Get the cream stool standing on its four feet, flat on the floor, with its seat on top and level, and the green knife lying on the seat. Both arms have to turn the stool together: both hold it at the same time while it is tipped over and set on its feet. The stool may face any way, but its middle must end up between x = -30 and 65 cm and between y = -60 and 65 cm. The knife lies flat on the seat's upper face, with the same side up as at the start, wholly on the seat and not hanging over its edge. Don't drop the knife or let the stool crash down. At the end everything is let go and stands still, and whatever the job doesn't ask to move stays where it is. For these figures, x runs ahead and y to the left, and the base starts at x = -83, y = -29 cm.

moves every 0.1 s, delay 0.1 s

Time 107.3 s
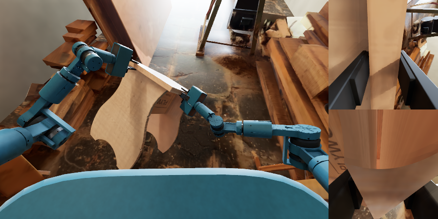C553 R528654399459528587548426547030e627615305 L464620416547566559543425551028e388605318 E500554

R495499494502499498490 L494501494
R494499494 L494500493500500498490
R494499494 L494500493
R494499494501500499490 L493500494501499499490
R494499494 L493500494
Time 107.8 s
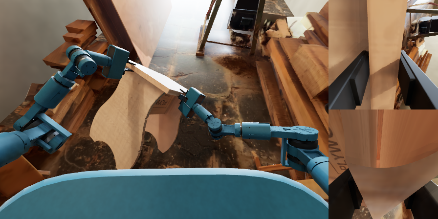C553 R525652396459527587546424545030e626616305 L460620412548564560541423549028e384609315 E500554

R494499494501500498490 L494501493500500498490
R494499494 L494500494
R494500493 L493500494501499499490
R494499494501499498490 L494500493
R494499494 L494500493501500498490
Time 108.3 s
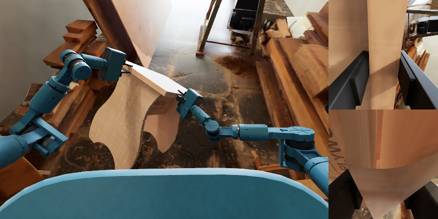C553 R522651393460526588545422544030e623617305 L457620409549562561540422548028e380612312 E500554

R495500494501500499490 L495501494
R497500496 L496501497
R496500496501499499490 L496500497
R496500496 L496500496
R496500496 L496500496501499499490
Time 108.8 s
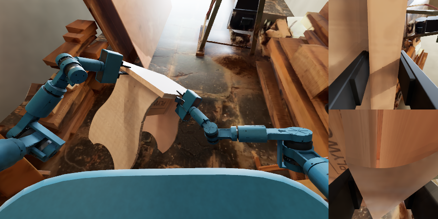C553 R520651391460525588544421543030e622618304 L455620407550561562539421547028e377614310 E500554

R497500496500500498490 L496500496
R496500496 L496500496
R496500496 L497500497
R497501497501500499490 L497501497500500499490
R497501497 L498501497
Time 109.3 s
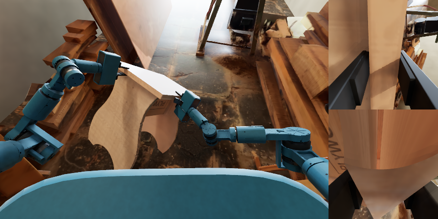C553 R518650389461525588544421542030e621618305 L453620405550560563538420546028e375615308 E500554

R497500497 L498500498
R498500497 L498500498
R498501497501499499490 L498500498500500499490
R498501497 L498500498
R498501498 L498500499
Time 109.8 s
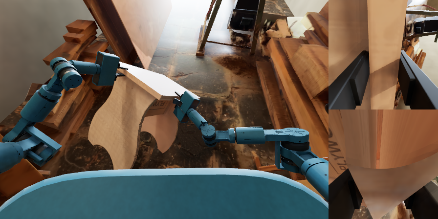C553 R517650388460524589543420541030e620619304 L452620403551559563538419546028e374616306 E500554

R498501498 L498501499
R499501498 L498501499
R498500498 L499500498500499499490
R498500498500500499490 L499500498
R498501498 L498500498e493499498
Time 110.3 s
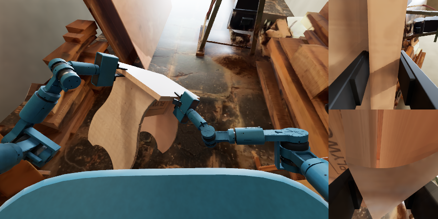C553 R517650388460524589543419541030e620619304 L451620403551559563537419546028e373616306 E500554

R498501498 L498500498e492498498
R499501498
R498501498
R498500498 L499500499500500499490
R498501498501499499490 L498500499
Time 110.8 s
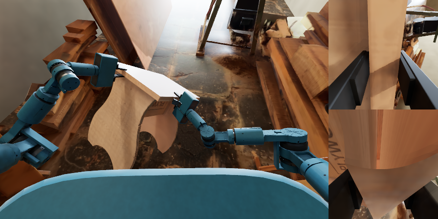C553 R516650387461524589543419541030e619619304 L450620402551558563537419545028e371616305 E500554

R499501499
hold
hold
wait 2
R500501499500500499505 L500500500500500499505
hold
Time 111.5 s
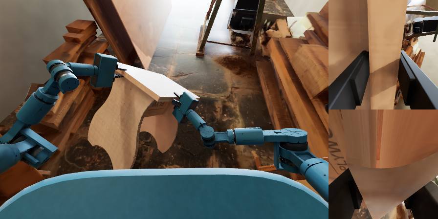C553 R516650387460524589542419540030e619619304 L450620402551558563537419545028e371616305 E500554

hold
hold
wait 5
R499500500500500500507 L500500499500500500507
R499499499 L499500499
R499499498 L498500498
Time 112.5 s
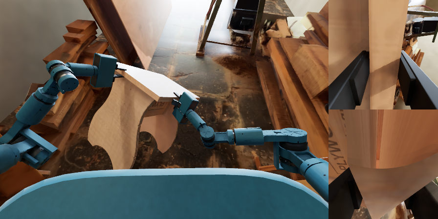C553 R516650387461524589541418540030e619619304 L450620402552558563535418546029e370616304 E500554

R498500498 L498500497
R497500498501499501500 L497501496501501499500
R496499497 L496501496
R497499496501499501500 L495501495500502499500
R496499496502498501500 L496501495500503499500
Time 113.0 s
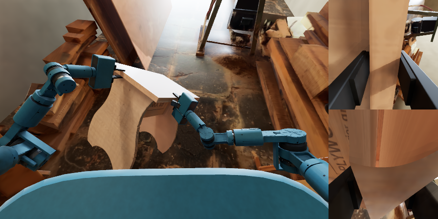C553 R515649386460523589540417539031e619620304 L448620400553557563534418545029e369617303 E500554

R496500495502498502500 L495501494500502499500
R495499495502498502500 L493500493500502498500
R494499494501498502500 L493500493500503498500
R494499494501498502500 L493502492500503498500
R494499493502497502500 L492502492500503498500
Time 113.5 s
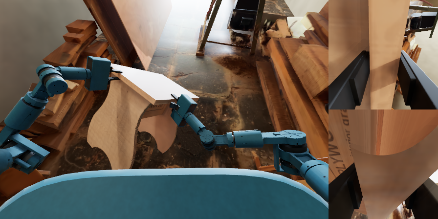C553 R511648382455518588539416537031e619621303 L445620397558555560533416544029e362617299 E500554

R494499493502497502500 L492501492500503498500e482495492
R494500494502497501500 L492501492500503498500e482494492
R493500493502497501500 L491502492499503498500
R494499493502497502500 L492501492500503498500
R494499493502497502500 L492501492500503498500
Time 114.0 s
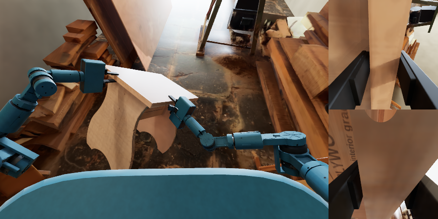C553 R508647379450513585538414535031e619621302 L441620393564552556531415543029e355616295 E500554

R494500494502498501500 L492502492500503498500
R494500493502497502500 L492502492500503498500
R493500493502497502500 L492502492500504498500
R494500494502497501500 L492502492500504498500
R494500493501497501500 L492502492500503498500
